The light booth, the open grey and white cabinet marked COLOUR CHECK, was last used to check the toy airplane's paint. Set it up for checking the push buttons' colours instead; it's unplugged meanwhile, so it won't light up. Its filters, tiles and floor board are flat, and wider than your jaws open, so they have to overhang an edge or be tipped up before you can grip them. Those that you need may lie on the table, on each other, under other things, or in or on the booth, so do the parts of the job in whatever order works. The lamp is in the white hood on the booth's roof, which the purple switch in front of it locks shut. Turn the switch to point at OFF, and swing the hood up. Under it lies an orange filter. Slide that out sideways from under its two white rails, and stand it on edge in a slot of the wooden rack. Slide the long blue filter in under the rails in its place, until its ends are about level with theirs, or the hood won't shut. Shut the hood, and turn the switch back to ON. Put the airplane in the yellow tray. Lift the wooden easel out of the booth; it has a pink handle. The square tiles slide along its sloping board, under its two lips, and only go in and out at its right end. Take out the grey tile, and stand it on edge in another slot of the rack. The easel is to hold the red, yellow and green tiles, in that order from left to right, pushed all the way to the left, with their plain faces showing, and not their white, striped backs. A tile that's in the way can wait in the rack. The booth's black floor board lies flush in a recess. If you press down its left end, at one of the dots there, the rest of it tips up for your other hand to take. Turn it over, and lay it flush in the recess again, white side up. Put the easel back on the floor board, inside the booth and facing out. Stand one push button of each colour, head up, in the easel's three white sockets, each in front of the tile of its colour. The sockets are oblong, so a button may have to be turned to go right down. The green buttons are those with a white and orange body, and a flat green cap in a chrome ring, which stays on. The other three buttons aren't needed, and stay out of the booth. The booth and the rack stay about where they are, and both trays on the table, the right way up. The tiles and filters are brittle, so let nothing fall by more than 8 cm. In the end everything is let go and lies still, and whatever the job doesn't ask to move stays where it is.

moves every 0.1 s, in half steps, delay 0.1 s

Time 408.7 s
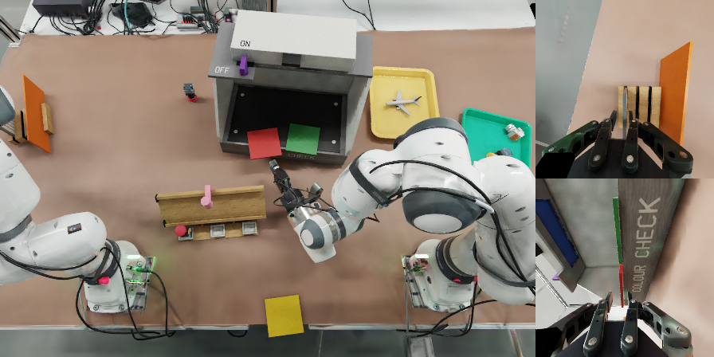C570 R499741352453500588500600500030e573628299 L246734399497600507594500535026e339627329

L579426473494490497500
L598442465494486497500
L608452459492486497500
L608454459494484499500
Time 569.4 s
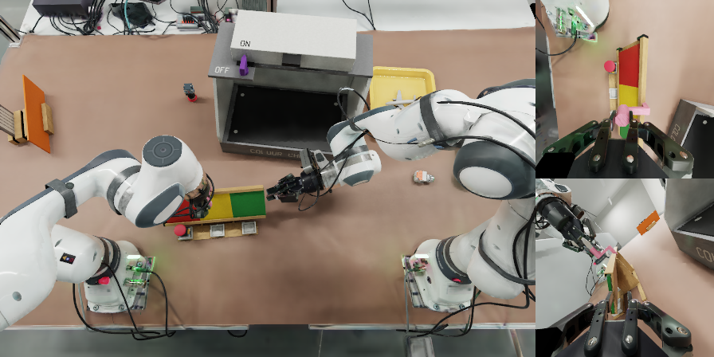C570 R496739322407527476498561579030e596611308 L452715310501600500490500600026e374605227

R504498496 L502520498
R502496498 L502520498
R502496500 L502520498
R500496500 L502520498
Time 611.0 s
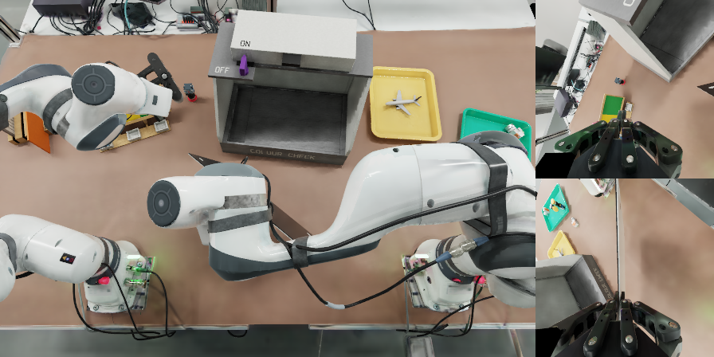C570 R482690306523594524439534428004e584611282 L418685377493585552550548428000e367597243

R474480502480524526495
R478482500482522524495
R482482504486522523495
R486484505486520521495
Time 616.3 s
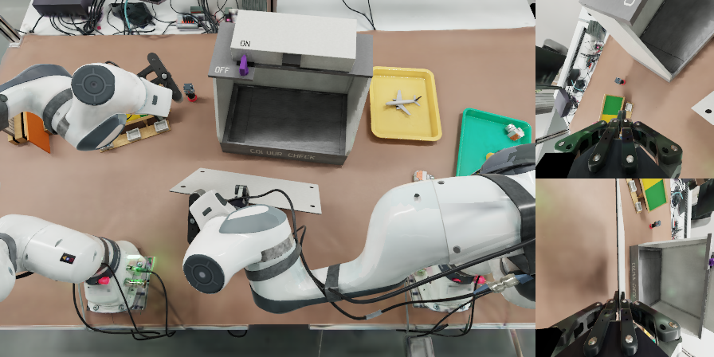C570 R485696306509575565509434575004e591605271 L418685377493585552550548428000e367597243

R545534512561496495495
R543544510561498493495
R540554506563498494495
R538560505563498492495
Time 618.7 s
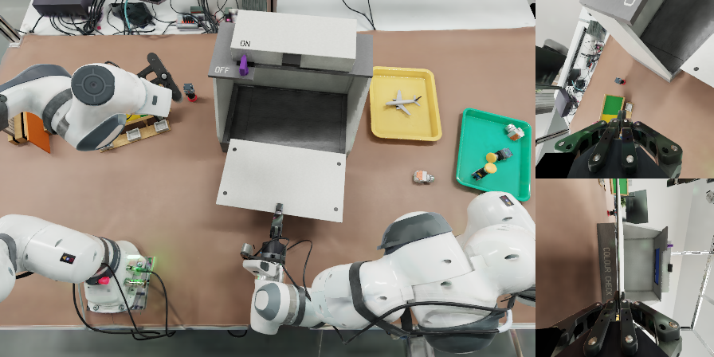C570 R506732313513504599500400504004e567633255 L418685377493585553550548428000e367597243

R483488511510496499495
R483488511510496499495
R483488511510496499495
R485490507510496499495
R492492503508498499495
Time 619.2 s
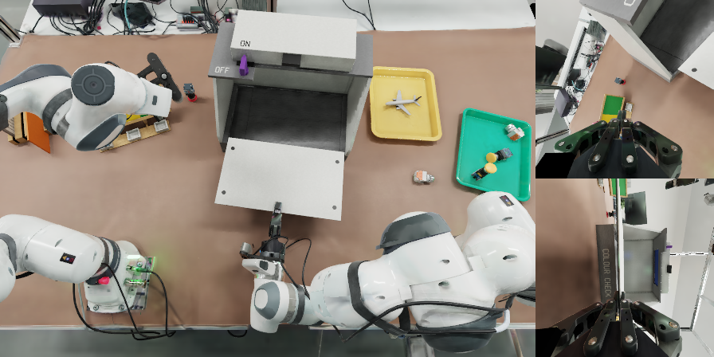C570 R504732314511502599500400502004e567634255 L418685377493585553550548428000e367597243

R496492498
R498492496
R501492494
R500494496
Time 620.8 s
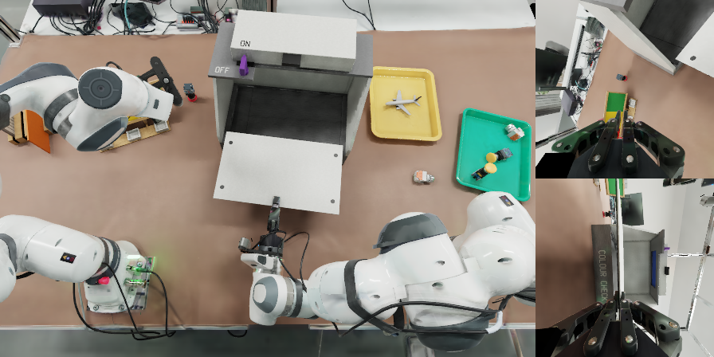C570 R504732322511499599499400499004e565635256 L413686376484583553539554426012e369597244

R517522598494498497495 L478520526486526549508
R516518594494496499495 L483522531485526551513
R516516590494496501495 L485524531484526549507
R516516588494496501495 L485526531484524549513
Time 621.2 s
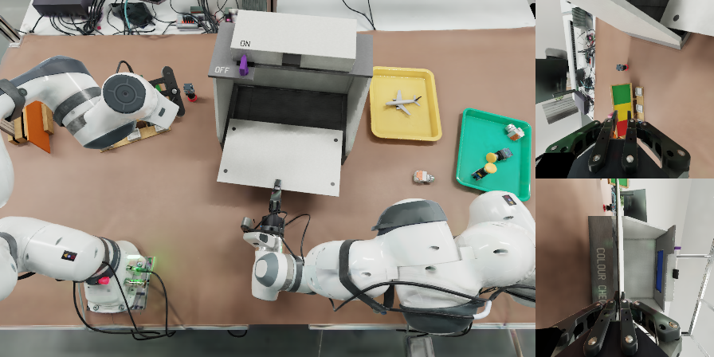C570 R505734337512499599497400500004e564635262 L408688378469579553516559421025e372596247

R518514588496496504495 L485526531484524549507
R520514588496498504495 L483528529485524551513
R520516588495498506495 L484530527485524551506
R520518586493498505495 L482532524485524551513
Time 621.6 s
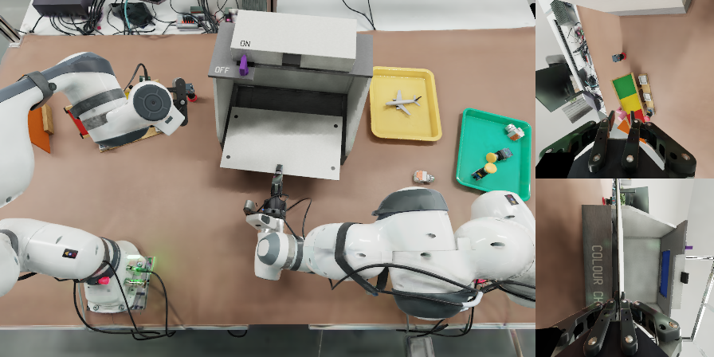C570 R507735352512499599495400500004e564635268 L403692381454570555489557419039e377594254

R519522584493496507495 L480534524486524549506
R518524572493496507495 L476536522486524549510
R515528560493498507495 L472538522486522549505
R511524535495498506495e499502530 L468542517487522551508
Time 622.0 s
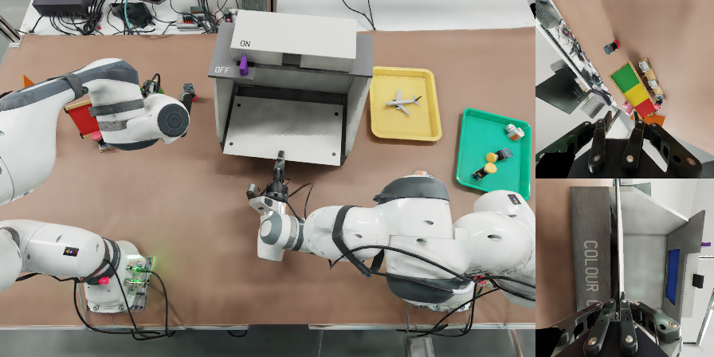C570 R509736364511501599495400502004e563635273 L398695383444558559466549420049e380593261

R507520517497498506495 L465546513487522551500
R504518502497496506495 L461550509488524549500
R502518496497498508495 L457550504488522549500
R502516496497498508495 L452550502490522547500
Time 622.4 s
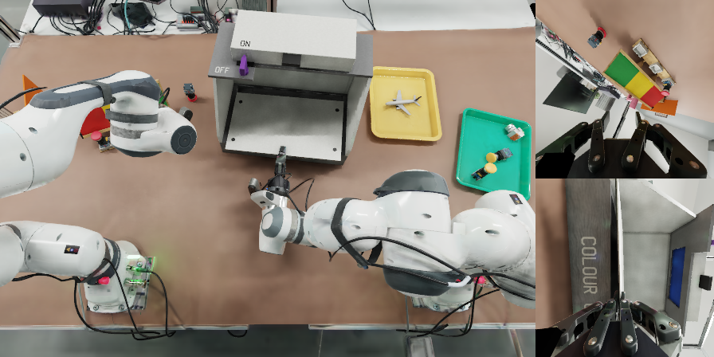C570 R509737365511501599496400502004e563636274 L391699385438544565445535424053e382593267

R502514498497498508495 L450550502492522547500
R504512500 L446548501492522547500
R506508503 L444548499492522547500
R506504503 L442548499494522546500
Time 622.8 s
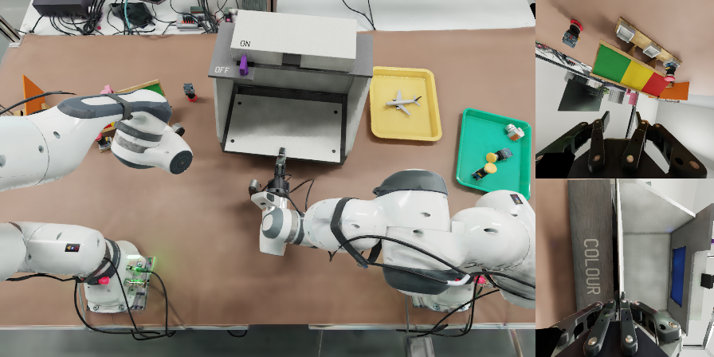C570 R509738365510502599498400502004e563636275 L383703385437530572431520431053e383593273

L440546499494522546500
L445542509493516536500
L452538518494510524500
L462532525495506516500
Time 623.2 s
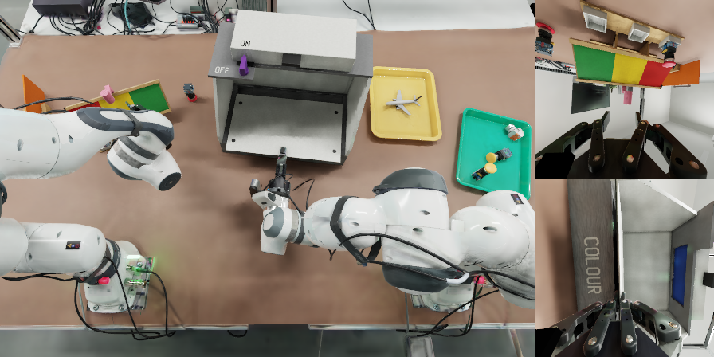C570 R510739365510502599499400503004e563636275 L375707386440518578421505439053e383593280

L468528525495502510500
L472526524495500508500
L480522522
L484520523
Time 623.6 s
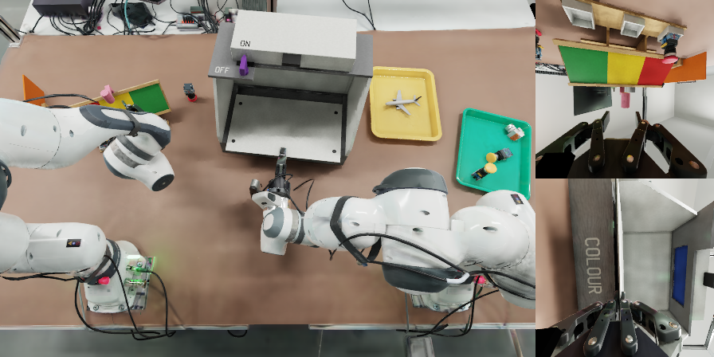C570 R510739365510503599499400503004e563636275 L370709389441516579420501441053e382594285

L486520523
L486520523
L484522525
L486522521
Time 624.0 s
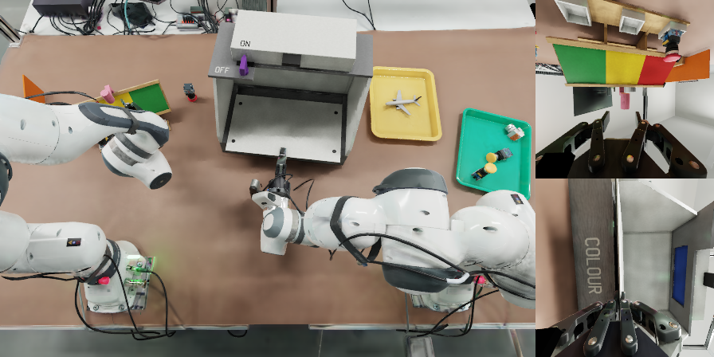C570 R510739365510503599499400503004e563636275 L369709391442516580419501441053e381594287

L491520515
L493520511
L495518510
L495518510
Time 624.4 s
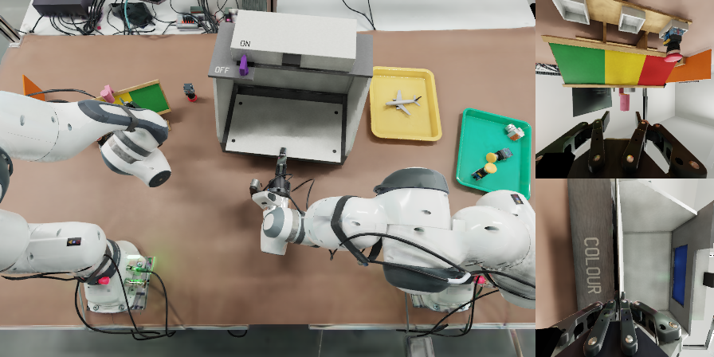C570 R510738365510503599499400503004e563635275 L368710392441516579420500441053e381595289

L495518510
L497516508
L499514506
L502508504
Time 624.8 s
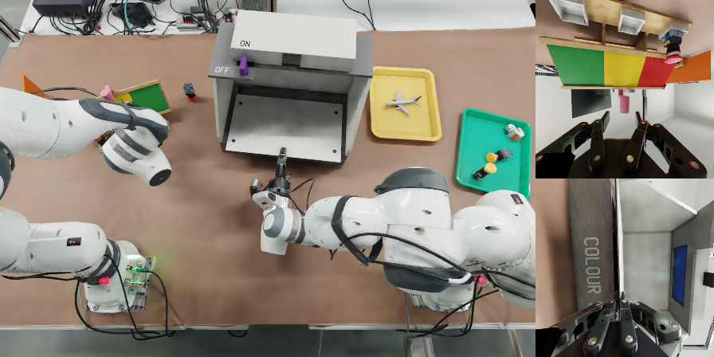C570 R510738365510503599499400503004e563635275 L368711393440517578420500440053e381595291

hold
L502496500
L502492498
L500492498
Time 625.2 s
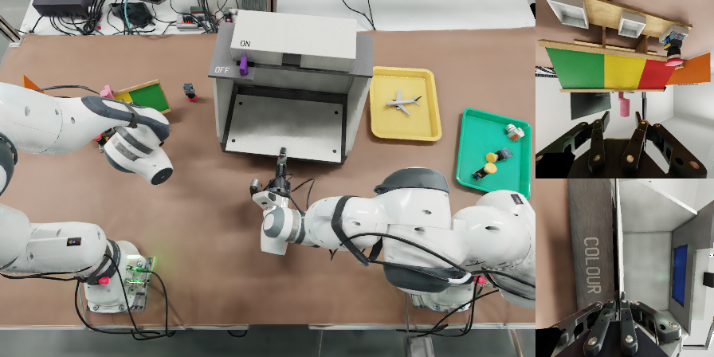C570 R510738365510503599499400503004e563635275 L368712393440517578421500439053e380595293

L500492498
L500492498
L500492496
L500492496
L500492496
R498504500 L500492496
R498508500 L500494496
R498510500 L500498496
R498514500 L501500494
R498512502 L499502494
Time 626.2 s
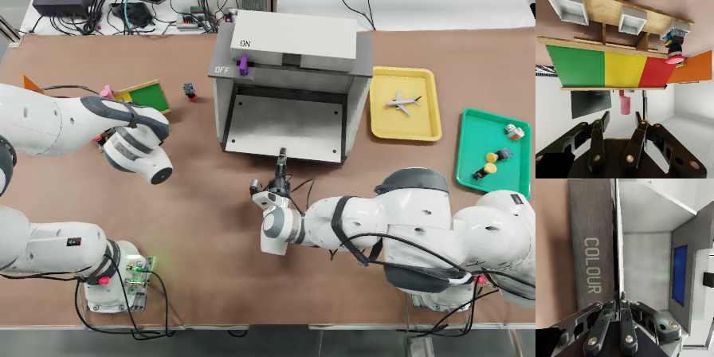C570 R510739365510503599499400503004e563635275 L368711393440517579420499440053e381595292

R498512502 L498504496
R498512502
R498512502
R498512502
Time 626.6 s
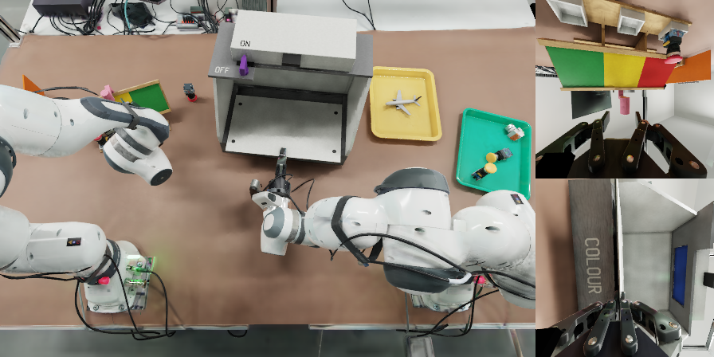C570 R510739365510503599499400503004e563635275 L368711393440517579420499440053e381595292

R498510502
R498508502
R496506502
R494502501
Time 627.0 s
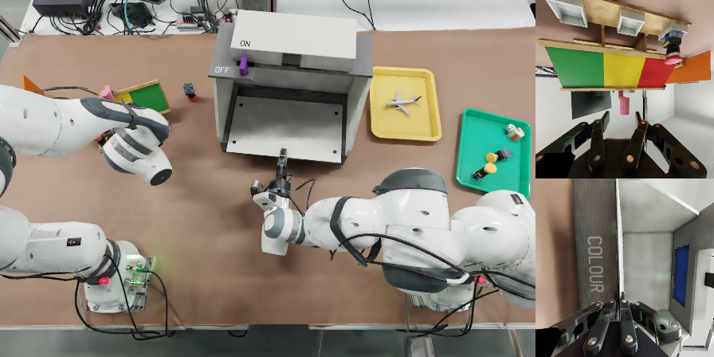C570 R510740365510503599498400503004e563636275 L368712393440517579420499440053e381595292

R494500501
R496498502
hold
hold
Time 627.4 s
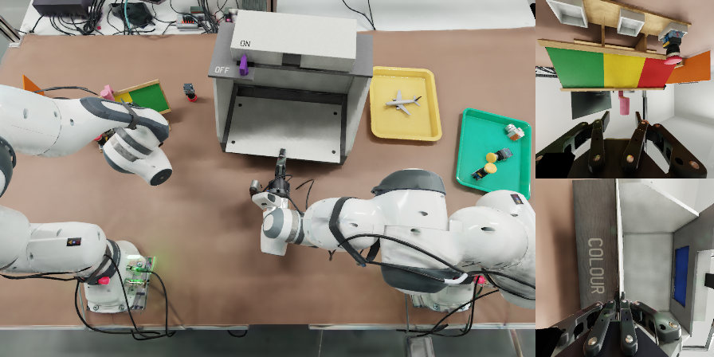C570 R509740365510503599498400503004e563637275 L368712393440517579420499440053e381595292

hold
R500500500502502502527
R500500500502502502527
R500500500502502502527
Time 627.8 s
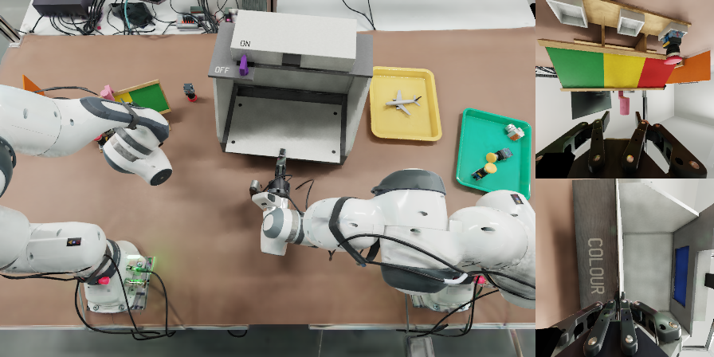C570 R509739365510502599499400502023e563637275 L368712393440517579420499440053e381595292

R502502498500500500515
R506508497
R506508497
R506508497
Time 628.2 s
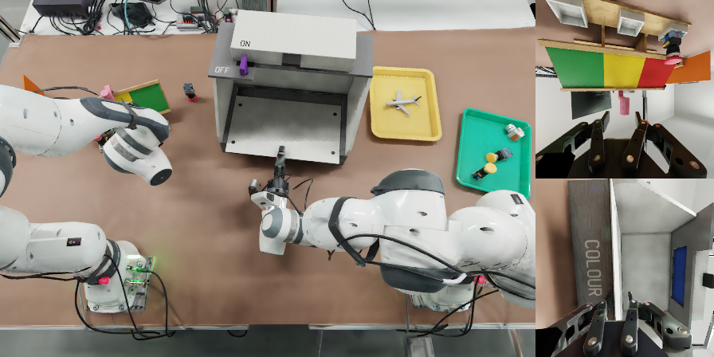C570 R509739365510502599499400502031e562637275 L368712393440517579420499440053e381595292

R506506497
R504504496
R504502496
R504502496
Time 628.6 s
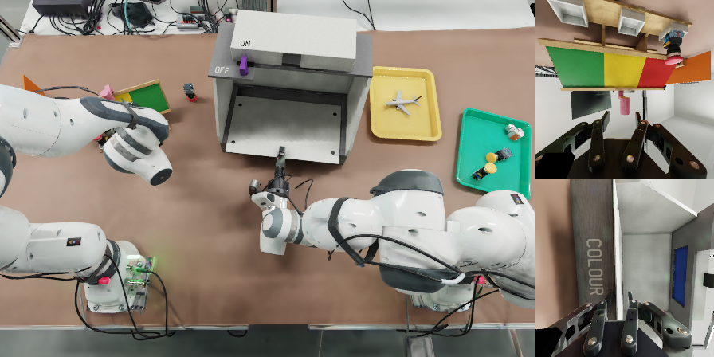C570 R509740365510502600498400502032e563637276 L368712393441517579420499440053e381595292

R504502496
R504502498486502503506
R502502500474502504506
R504500502459502506511
R510492505449504506506
R513486507444504503511
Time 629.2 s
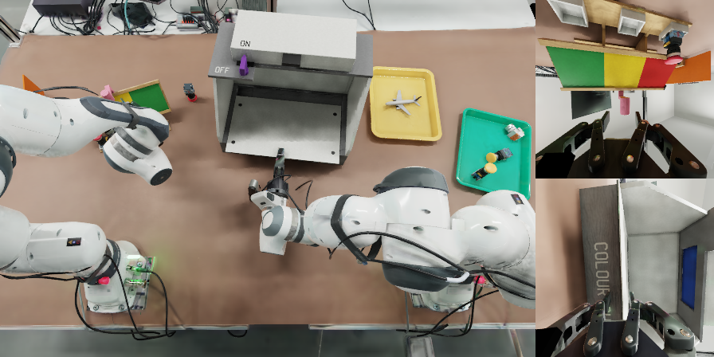C570 R507743365509515598502401515043e565633278 L368712393441517579420499440053e381595292

R516482503442504503506
R514484499440502503512
R512486497442502503507
R510488495442500503512
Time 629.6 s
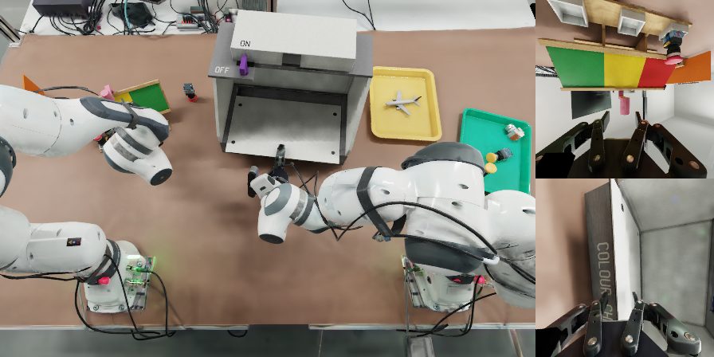C570 R508743366510543590506410543055e573622284 L368712393441517579420499440053e381595292

R509490495444500503506
R508490497444498503512
R506488497446498503507
R504488496445498505512
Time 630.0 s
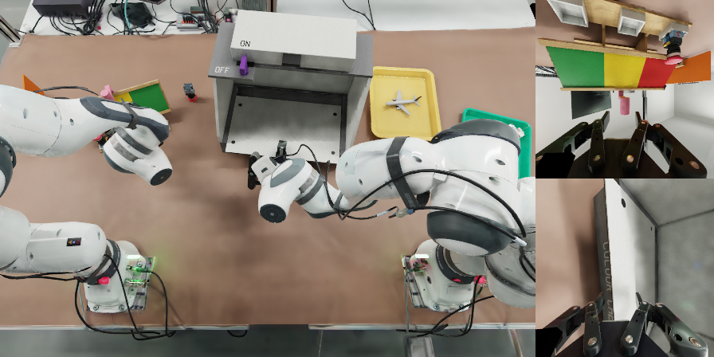C570 R509744365509567574509426566067e581615291 L368712393441517579420499440053e381595292

R504486496447496505507
R502486498447496505512
R502486498447496505507
R500484502455496506509
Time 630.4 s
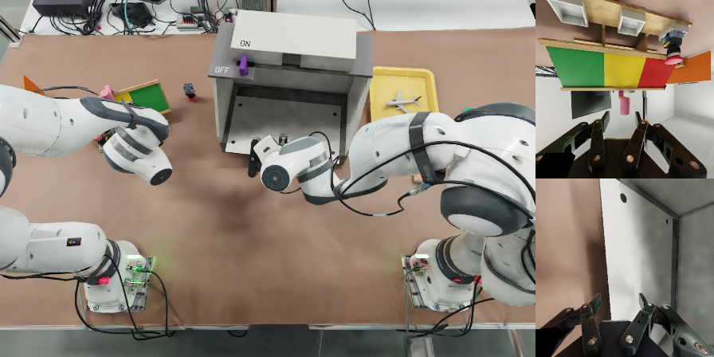C570 R510745365508585552512447584080e587612297 L368712393441517579420499440053e381595292

R497484506461494507500
R496484520475494506500
R495484532486494503500
R494484542494494501500
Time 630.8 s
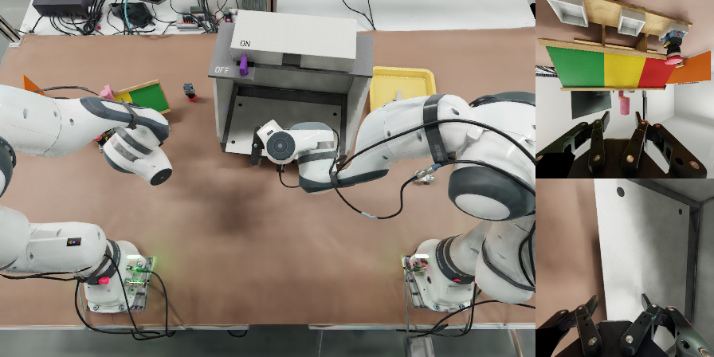C570 R511745366506592539513461591083e591611301 L368712393441517579420499440053e381595292

R492484545496494502500
R490486547498494502500
R487488551498494502500
R487492555
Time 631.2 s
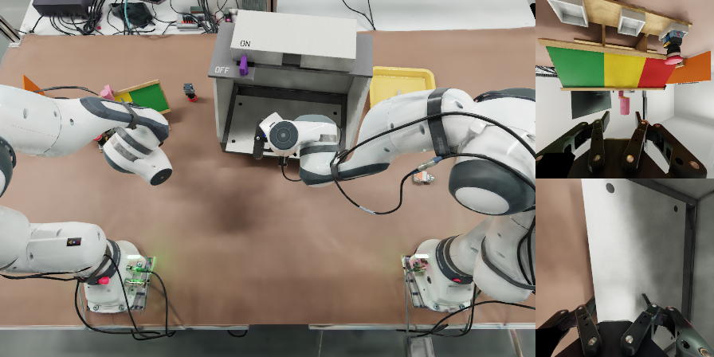C570 R513744372506592538513461591083e592612303 L368712393441517579420499440053e381595292

R487494559
R483486537492496503495
R479478512488496505495
R476466494480494504481
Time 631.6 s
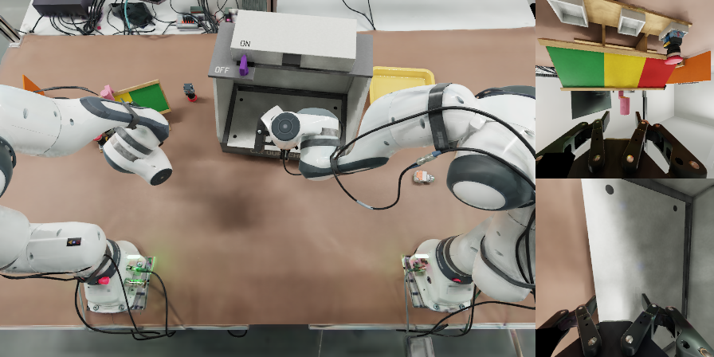C570 R513743375506593536513464592078e592612305 L368712393441517579420499440053e381595292

R477452486474494504485
R486448499476494504478
R495448516478494502491
R500464526486496501493
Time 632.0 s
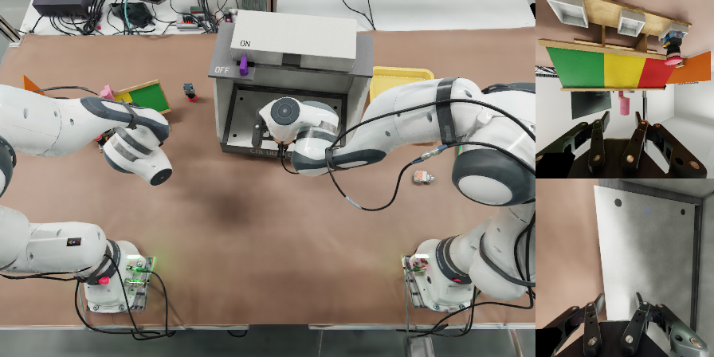C570 R511739373503597523514477596056e594611306 L368712393441517579420499440053e381595292

R501478530492496501500
R498486524496496500500
R493494513496494500500
R489498509496494500500
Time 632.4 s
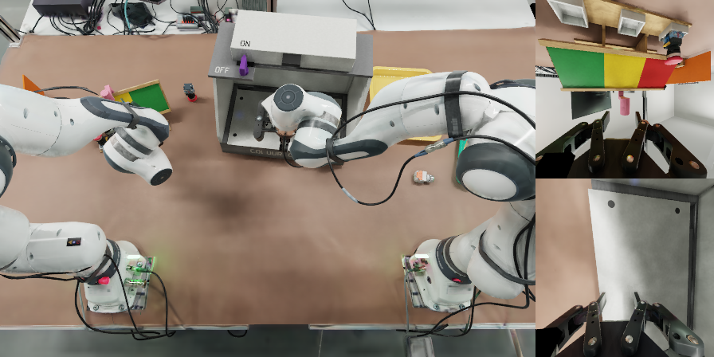C570 R512738375503597522514478596056e596611307 L368712393441517579420499440053e381595292

R489502509496494500500
R489506511496494500500
R489508511496494500500
R489510513498494502500
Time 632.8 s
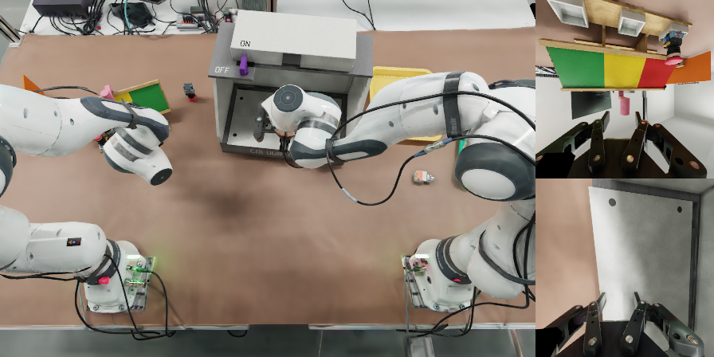C570 R512740375504598522514478597056e595611308 L368712393441517579420499440053e381595292

R487506513
R487502515
R487502515
R487502515
R487502515
R487502515
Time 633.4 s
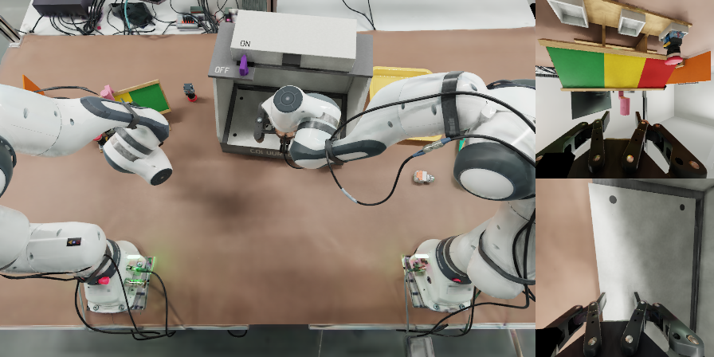C570 R512740375503598521513478597056e595612308 L368712393441517579420499440053e381595292

R487502513
R489502511
R491502507
R494502503
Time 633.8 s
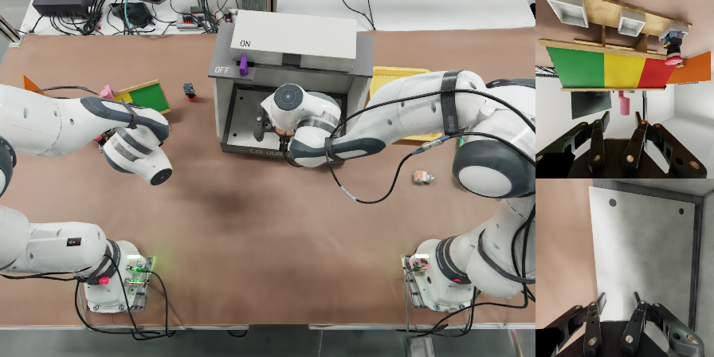C570 R511740376502598521511479597056e595612309 L368712393441517579420499440053e381595292

hold
hold
hold
R500502496
